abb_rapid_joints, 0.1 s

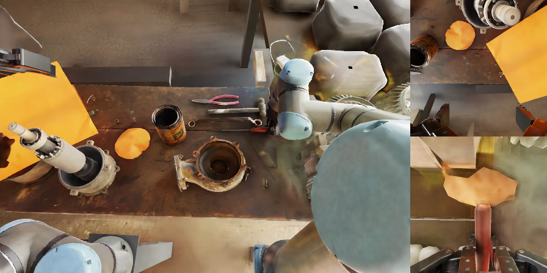R joints 85 -76 125 -140 -90 -98, 468 -214 16, -1 -1 -100, -100 -6 1, 20. L joints 73 -125 112 -105 -81 -14, 381 373 417, 48 2 -88, 0 100 3, 87. Camera 81 -8 755, 43 4 -90, 4 -100 -3
T_ROB_R: MoveAbsJ [85.2,-76.1,125.0,-139.5,-90.3,-97.8], vmax, fine, tool0;
T_ROB_R: g_MoveTo 20.2;
T_ROB_L: MoveAbsJ [73.1,-125.5,112.1,-104.6,-81.1,-13.8], vmax, fine, tool0;
T_ROB_L: g_MoveTo 87.4;

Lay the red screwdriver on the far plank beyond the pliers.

T_ROB_R: g_MoveTo 0.1;
